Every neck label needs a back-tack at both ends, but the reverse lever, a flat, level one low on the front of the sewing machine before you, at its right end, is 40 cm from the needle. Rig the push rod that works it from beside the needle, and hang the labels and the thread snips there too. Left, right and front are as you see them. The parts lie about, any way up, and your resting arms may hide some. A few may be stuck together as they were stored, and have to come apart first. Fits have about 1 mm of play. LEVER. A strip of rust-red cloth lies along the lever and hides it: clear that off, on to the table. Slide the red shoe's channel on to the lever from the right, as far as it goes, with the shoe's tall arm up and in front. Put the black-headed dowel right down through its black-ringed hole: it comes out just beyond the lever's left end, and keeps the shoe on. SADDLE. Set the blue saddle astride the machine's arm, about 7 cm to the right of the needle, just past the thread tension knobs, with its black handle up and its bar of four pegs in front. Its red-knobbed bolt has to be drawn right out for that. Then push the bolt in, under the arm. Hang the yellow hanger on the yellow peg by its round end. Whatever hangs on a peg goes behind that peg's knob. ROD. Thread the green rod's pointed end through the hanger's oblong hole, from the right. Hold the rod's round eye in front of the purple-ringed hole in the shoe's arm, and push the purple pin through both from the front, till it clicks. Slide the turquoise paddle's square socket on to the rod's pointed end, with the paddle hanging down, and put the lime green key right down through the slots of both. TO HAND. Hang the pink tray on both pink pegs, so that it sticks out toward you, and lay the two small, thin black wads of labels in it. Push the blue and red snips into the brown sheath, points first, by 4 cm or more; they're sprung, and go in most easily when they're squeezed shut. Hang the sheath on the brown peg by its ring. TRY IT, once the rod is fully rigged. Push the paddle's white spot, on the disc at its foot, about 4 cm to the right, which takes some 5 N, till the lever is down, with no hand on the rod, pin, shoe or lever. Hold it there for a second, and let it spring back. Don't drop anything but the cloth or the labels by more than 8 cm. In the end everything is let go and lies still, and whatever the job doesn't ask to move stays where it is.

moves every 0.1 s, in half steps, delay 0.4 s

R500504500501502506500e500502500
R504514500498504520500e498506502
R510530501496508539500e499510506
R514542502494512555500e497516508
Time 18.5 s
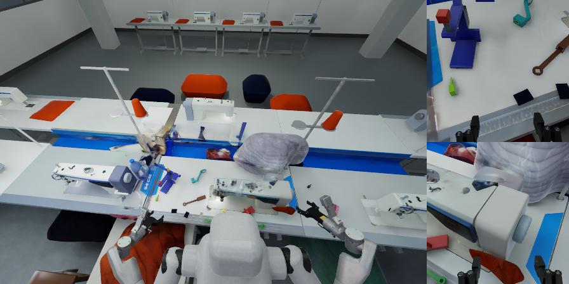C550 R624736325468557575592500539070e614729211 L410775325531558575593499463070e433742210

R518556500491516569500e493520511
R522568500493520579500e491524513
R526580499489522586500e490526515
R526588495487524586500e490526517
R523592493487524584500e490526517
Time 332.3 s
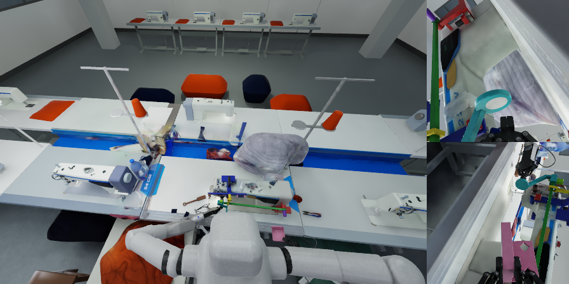C550 R597769288427535559467407514014e642666250 L515785340591500541479587545000e403733284

R469494507503498506490
R469494507503498506490
R471492507503498508490
R470494505503498508490
R470494505503496506490
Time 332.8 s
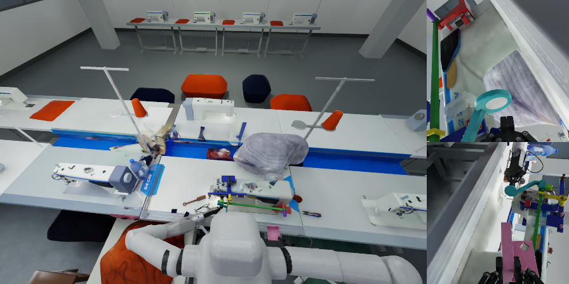C550 R590768289424529558472405511014e643669250 L515785340591500541479587545000e403733284

R471494507503496506490
R473492511505498506490
R471490513503498506490
R471490513
R471490513503498506490
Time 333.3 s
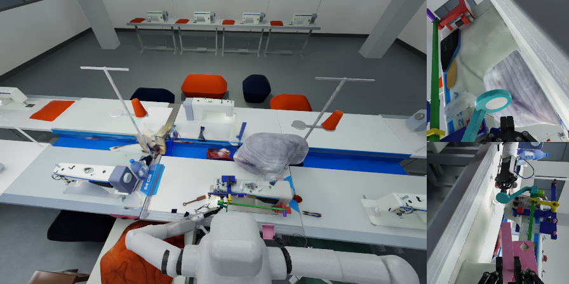C550 R582766290421523557478403509014e644672250 L515785340591500541479587545000e403733284

R473490511505498506490
R473490511503498506490
R473490511
R473490513502498504490
R473488515503498506490
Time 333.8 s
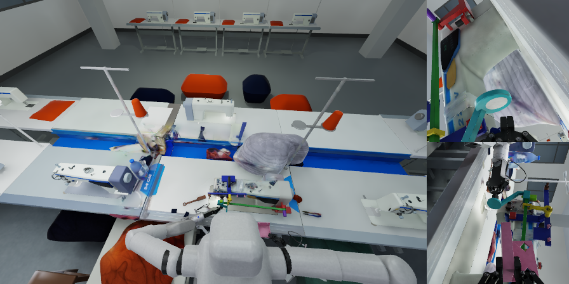C550 R576764293419519556482402507014e644673251 L515785340591500541479587545000e403733284

R474488517503498506490
R473488515
R473488515502500504490
R475488515503500506490
R475488515
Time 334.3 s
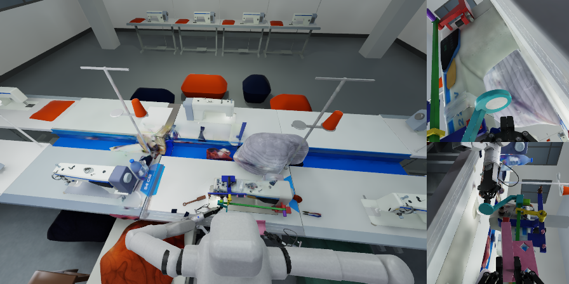C550 R570762295418516555485401506014e645675251 L515785340591500541479587545000e403733284

R475488515502498504490
R473486515502498504490
R473488515502498504490
R473488515503498506490
R476488517503498506490
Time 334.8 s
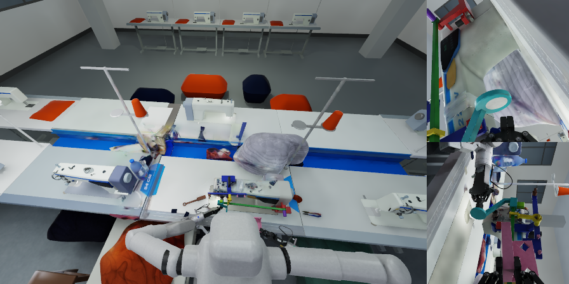C550 R563759299417512555489401505014e645677252 L515785340591500541479587545000e403733284

R473488515
R473486515502498504490
R473486515
R475488515502498504490
R478488519
